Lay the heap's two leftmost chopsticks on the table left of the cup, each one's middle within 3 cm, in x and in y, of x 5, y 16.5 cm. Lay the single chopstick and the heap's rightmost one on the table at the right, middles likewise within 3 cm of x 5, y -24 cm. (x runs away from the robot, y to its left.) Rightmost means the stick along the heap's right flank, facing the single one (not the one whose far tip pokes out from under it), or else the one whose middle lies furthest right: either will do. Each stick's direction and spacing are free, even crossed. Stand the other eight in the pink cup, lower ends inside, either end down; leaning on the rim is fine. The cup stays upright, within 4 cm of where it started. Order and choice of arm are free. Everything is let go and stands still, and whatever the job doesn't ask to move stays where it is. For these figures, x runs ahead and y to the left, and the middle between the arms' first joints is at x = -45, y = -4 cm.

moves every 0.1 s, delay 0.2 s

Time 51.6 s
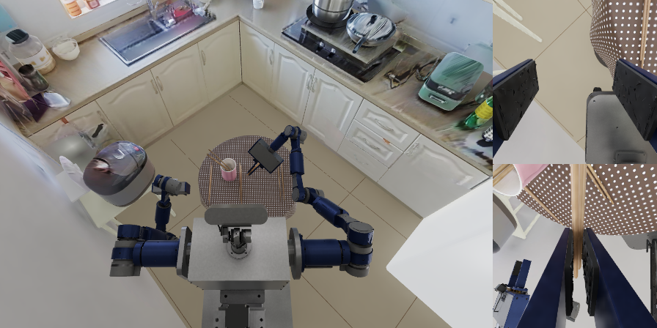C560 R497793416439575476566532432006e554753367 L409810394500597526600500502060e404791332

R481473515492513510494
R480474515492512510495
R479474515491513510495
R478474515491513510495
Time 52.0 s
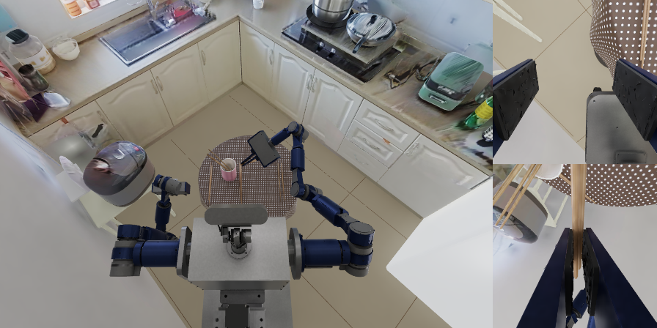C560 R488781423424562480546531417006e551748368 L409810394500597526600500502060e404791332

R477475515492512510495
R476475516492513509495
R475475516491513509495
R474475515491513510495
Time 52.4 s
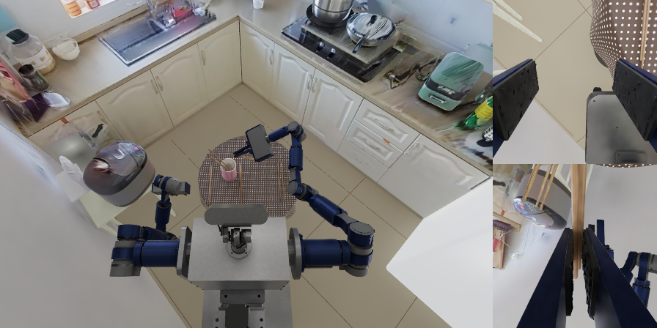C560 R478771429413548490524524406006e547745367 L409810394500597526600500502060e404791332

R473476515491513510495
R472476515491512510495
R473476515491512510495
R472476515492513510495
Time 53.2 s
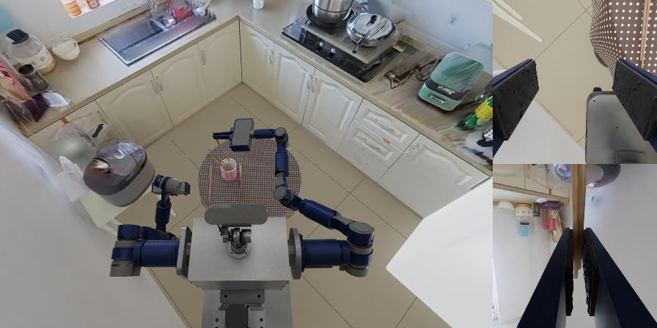C560 R456751441404523514485500401006e533741360 L409810394500597526600500502060e404791332

hold
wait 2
R503521501e505507501
R510566502e516525502
R517598499e524537501
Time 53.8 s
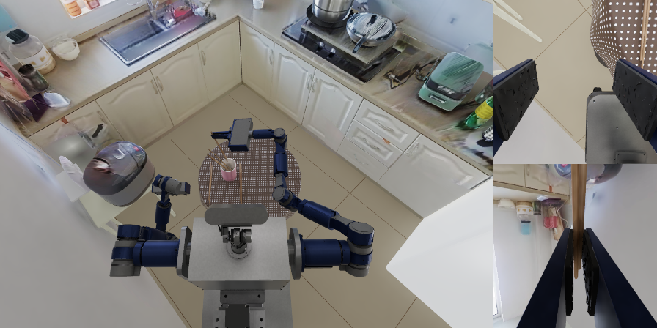C560 R456753442404522515485501401006e535744359 L409810394500597526600500502060e404791332

R516581495e521530500
R508537497e510514499
R502506500
hold
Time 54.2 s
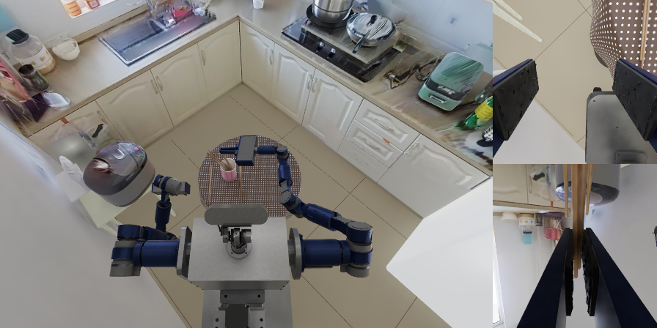C560 R463785441404523515484500401006e540753359 L409810394500597526600500502060e404791332

hold
hold
R500500500500500500523
R500500500500500500523
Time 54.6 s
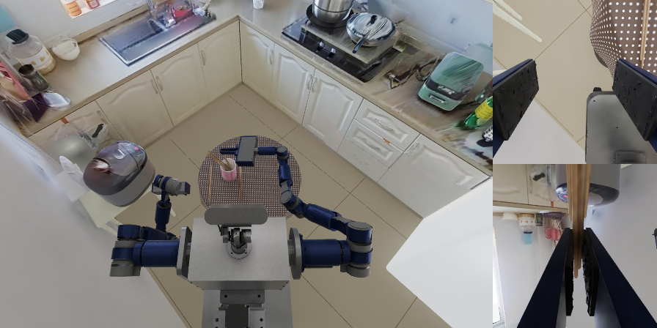C560 R462784441404523515485500401006e541754359 L409810394500597526600500502060e404791332

R500500500500500500510
hold
hold
hold
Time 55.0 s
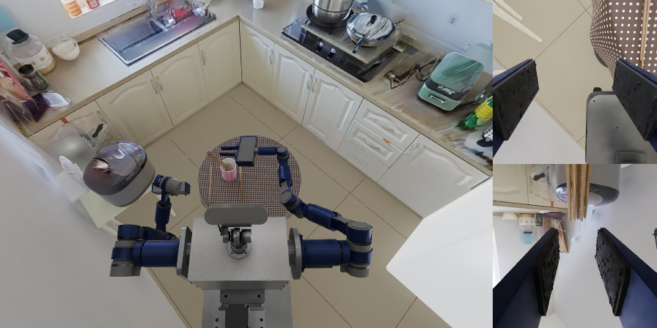C560 R462784441404523515485500401028e541754359 L409810394500597526600500502060e404791332

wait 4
R497504495501498498500e499500499
R491513483506493492500e498500498
R486526469512486485500e497501496
R484540456516479480500e496501495
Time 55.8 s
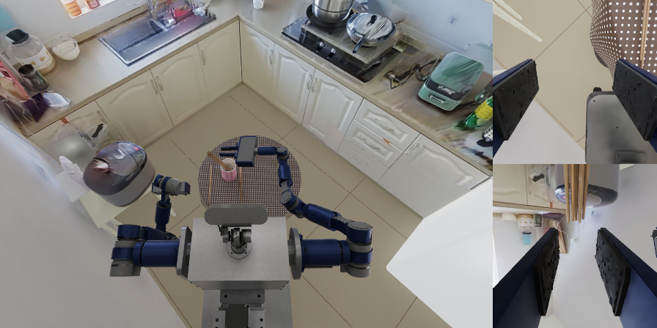C560 R461787438404527512489505401028e540754358 L409810394500597526600500502060e404791332

R488550447520474476500e495502494
R498557444523469473500e494503491
R510561447524465471500e495502492
R523560455525464470500e495503491
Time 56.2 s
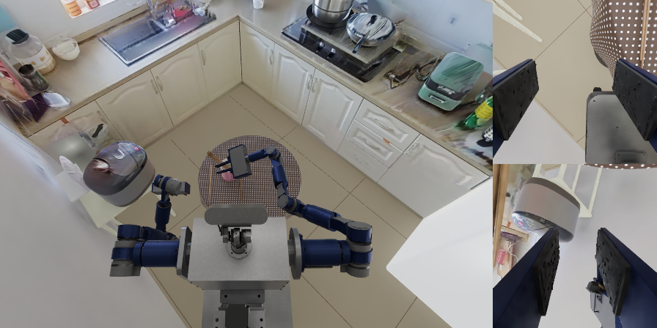C560 R457807417420559490533531411028e538755356 L409810394500597526600500502060e404791332

R535556465525462470500e494505489
R542547477523463471500e495503491
R544535489520466473500e496504492
R542525497518469475500e497503493
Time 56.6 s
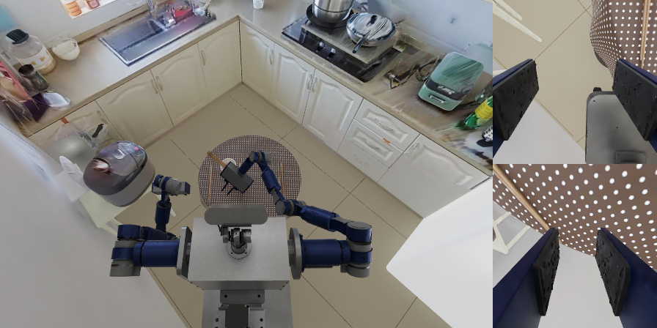C560 R471831401463592484587528458028e536756352 L409810394500597526600500502060e404791332

R536515504514475479500e498504493
R526508506510482485500e498502496
R515503504506490492500e500503497
R505501501502496497500e500501499
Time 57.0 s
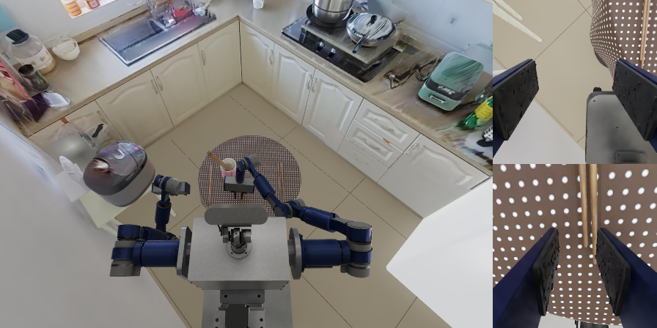C560 R486839401497600498600503499028e535757350 L409810394500597526600500502060e404791332

hold
hold
hold
hold
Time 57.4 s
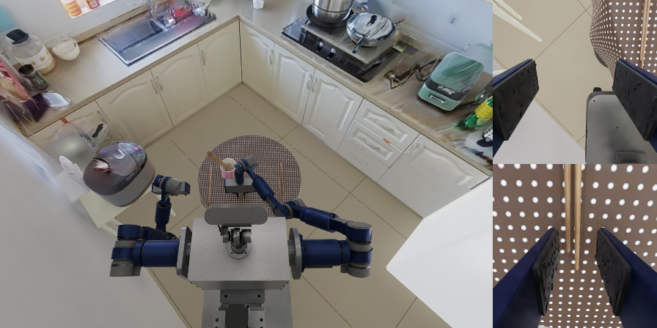C560 R487839401500600499600500502028e535757349 L409810394500597526600500502060e404791332

R499505501e500497502
R497515502e499492506
R497516502e499491506
R499507501e500496503
hold
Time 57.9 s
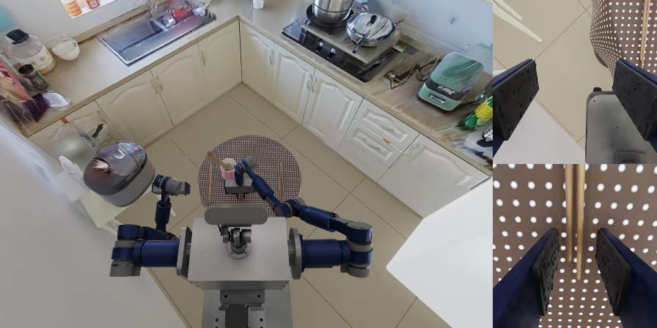C560 R486844402500600499600500503028e535756351 L409810394500597526600500502060e404791332

hold
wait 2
R500502500
R500503500
R500502500500501500472
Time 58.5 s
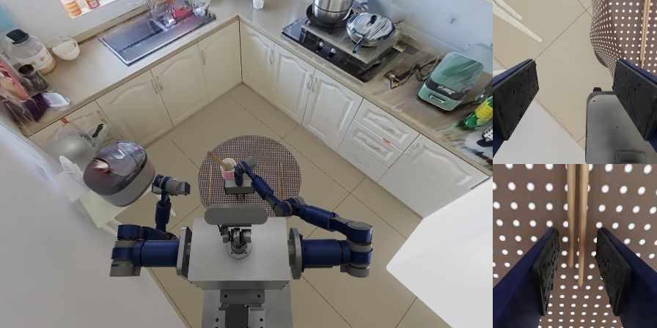C560 R486845402500600500600500503028e535755351 L409810394500597526600500502060e404791332

R500500500500501500472
R500500500500500500493
R500500500500500500495
R500500500500500500494
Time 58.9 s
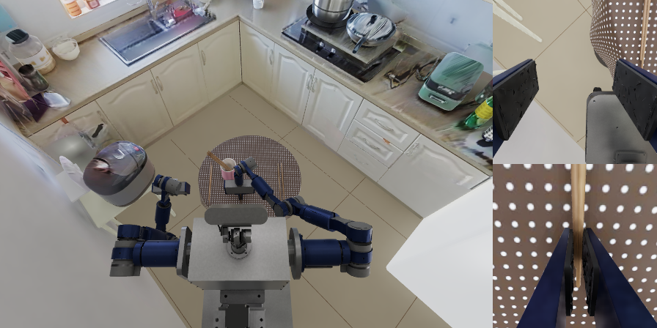C560 R486845402501600500600499502006e535754352 L409810394500597526600500502060e404791332

R499500500500500500494
R500493500
R500486500
R502477500496505504494
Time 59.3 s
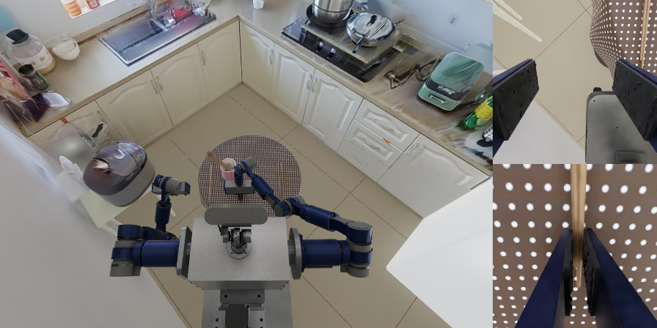C560 R486844402501600500600499502007e535755351 L409810394500597526600500502060e404791332

R504469500493511509494
R505467502492513510494
R505468504491513510494
R503469504491513510494
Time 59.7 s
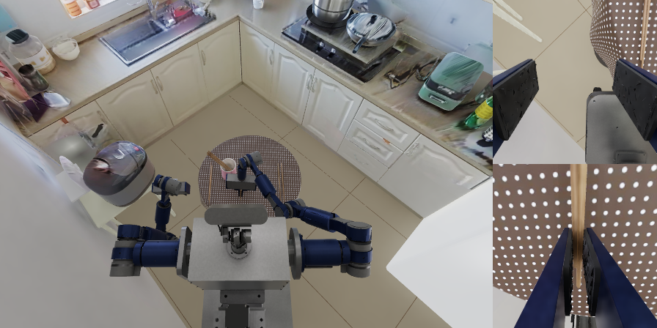C560 R487832402490599492599509489007e536757351 L409810394500597526600500502060e404791332

R503469506492512509494
R502469508491512510494
R501469509491513510494
R500470510492513510494
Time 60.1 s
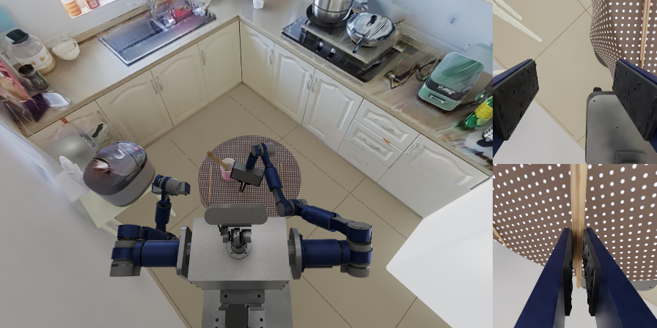C560 R488818404472594482593521469007e538756354 L409810394500597526600500502060e404791332

R499470511492512510494
R498471512491512510494
R496471512491513510494
R496472513492513510494
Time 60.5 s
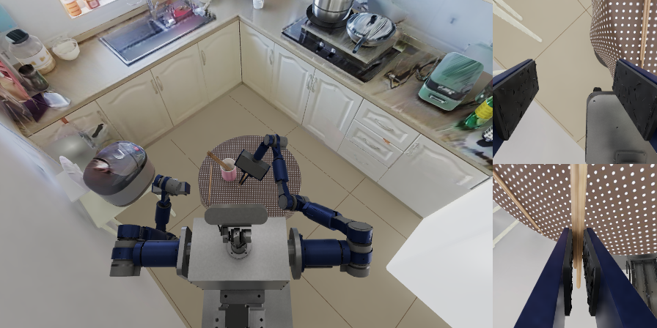C560 R487805409455586478581529448007e540752359 L409810394500597526600500502060e404791332

R495472513492512510494
R494472514491512510494
R492473515491512510494
R491473516492513510494
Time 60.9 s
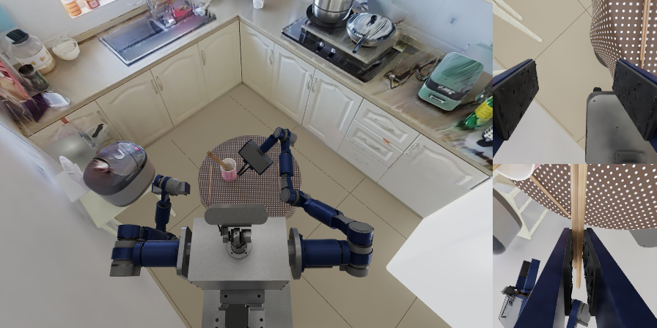C560 R485793415438575477564532430007e541747363 L409810394500597526600500502060e404791332

R490473516492513509494
R488473516491512510494
R487474516492512510493
R486475516492513510494
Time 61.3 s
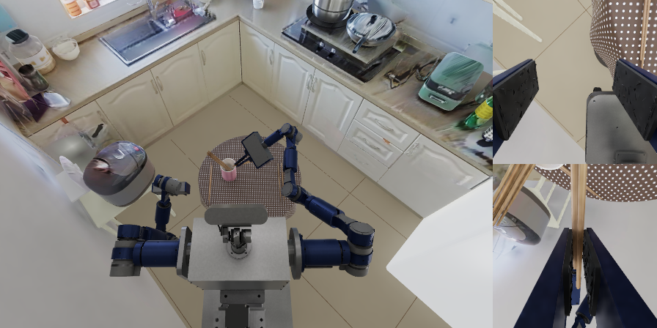C560 R481782422424562482544529415007e542743365 L409810394500597526600500502060e404791332

R485475516492512510494
R483475516492512510494
R482475517492512510493
R479475516491512510493
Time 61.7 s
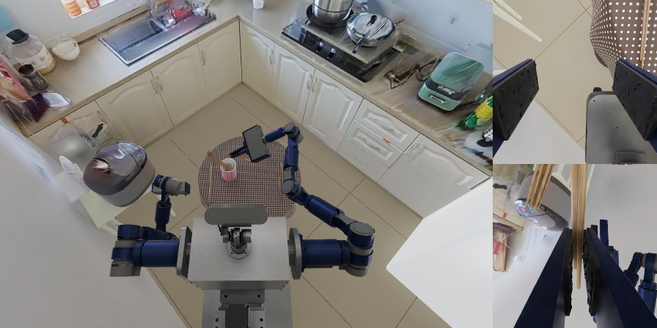C560 R475771429413549491523523405007e540740365 L409810394500597526600500502060e404791332

R479475516491513510493
R477475515492512510493
R475475515492512510493
R473476514492512510493
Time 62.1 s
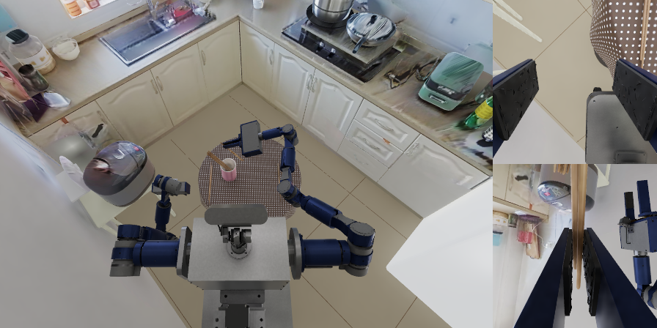C560 R466760437406534503501512401007e535737363 L409810394500597526600500502060e404791332

R472476514492512510493
R484487507495507506493
R495497501
hold
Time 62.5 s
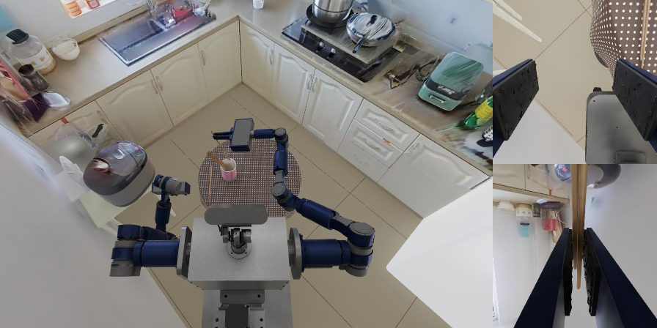C560 R456751441404523515485500401007e530735359 L409810394500597526600500502060e404791332

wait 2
R503520501e506508503
R510564502e517527506
R517596498e526541505
R516580495e522534503
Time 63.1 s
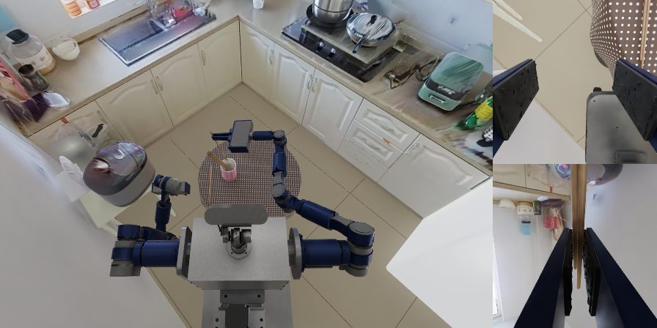C560 R457763442404522515485501401007e532739359 L409810394500597526600500502060e404791332

R508535497e511514502
R502506499
hold
hold
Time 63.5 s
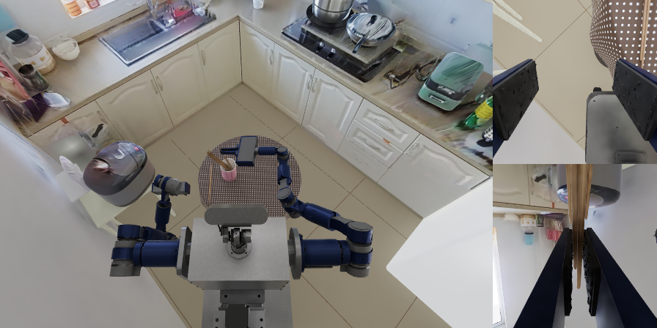C560 R463784441404523516484500401007e537749360 L409810394500597526600500502060e404791332

hold
R500499500500499500518
R500500500500499500518
R500500501500500500508
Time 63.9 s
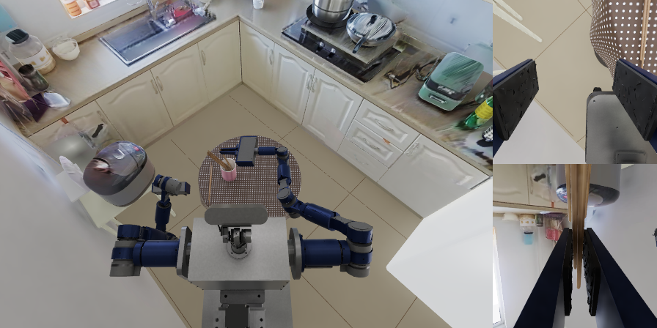C560 R462784441404523515485500401017e537749360 L409810394500597526600500502060e404791332

hold
hold
hold
hold
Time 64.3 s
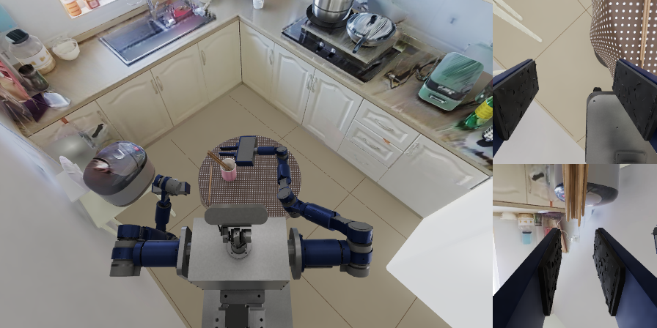C560 R462784441404523515485500401024e538749360 L409810394500597526600500502060e404791332

hold
hold
hold
R513485495500500500535
R527469491500500500535
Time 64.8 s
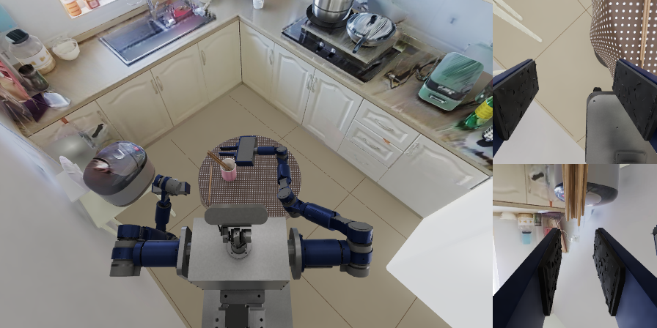C560 R462784441404523514485500401024e537748359 L409810394500597526600500502060e404791332

R530466489500500500512
R530464490
R530464489
R529465488
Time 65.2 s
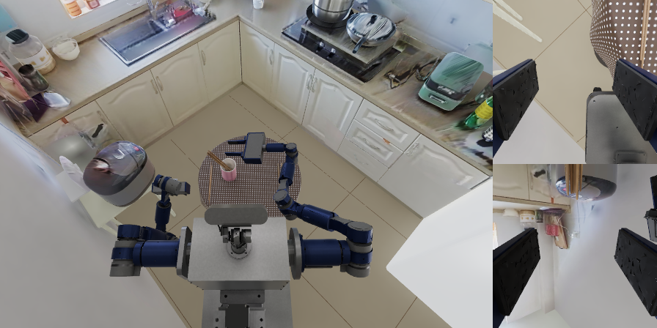C560 R475770437404523515485500401059e533746357 L409810394500597526600500502060e404791332

R530465489
R530464489
R516480494
R503496499
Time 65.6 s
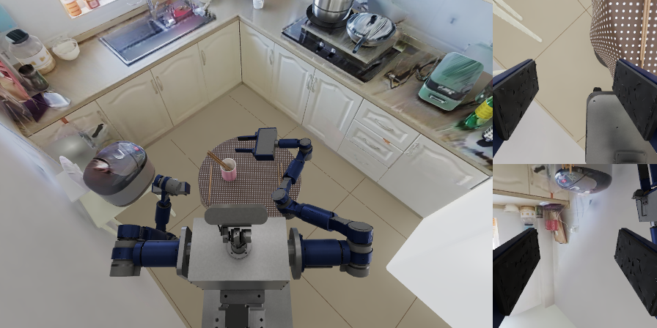C560 R488754432404523515485500401059e531744357 L409810394500597526600500502060e404791332

hold
hold
hold
hold
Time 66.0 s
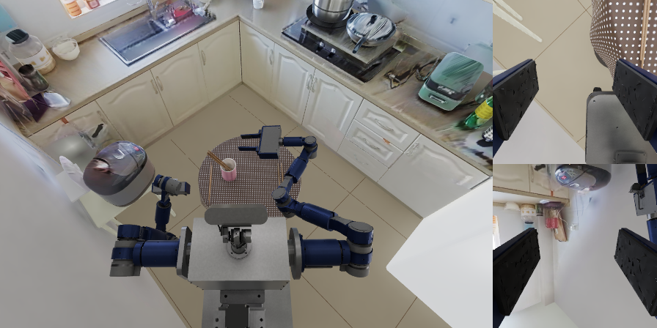C560 R489752432404523515485500401059e531742358 L409810394500597526600500502060e404791332

hold
hold
hold
hold
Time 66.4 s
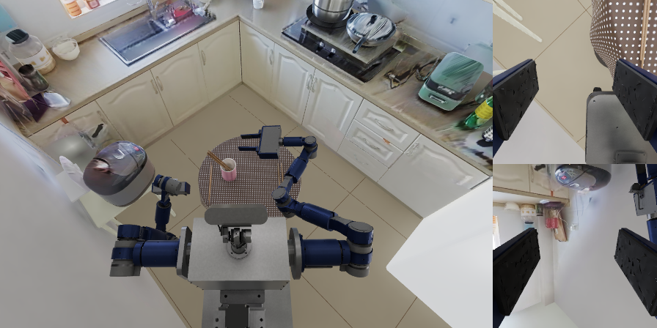C560 R489752432404523515485500401059e531742358 L409810394500597526600500502060e404791332

hold
hold
hold
hold
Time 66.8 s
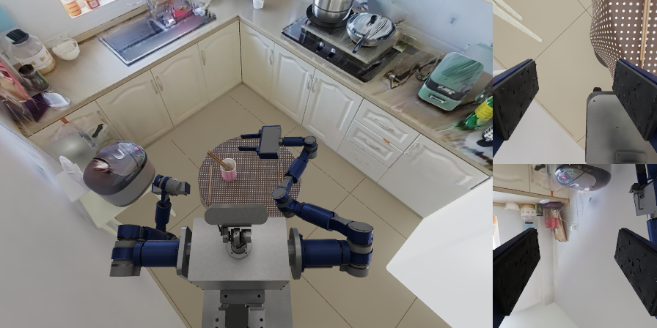C560 R489752432404523515485500401059e531742358 L409810394500597526600500502060e404791332

hold
hold
hold
hold
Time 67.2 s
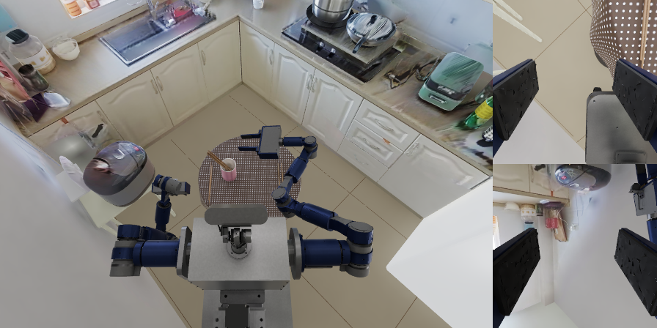C560 R489752432404523515485500401059e531742358 L409810394500597526600500502060e404791332

done
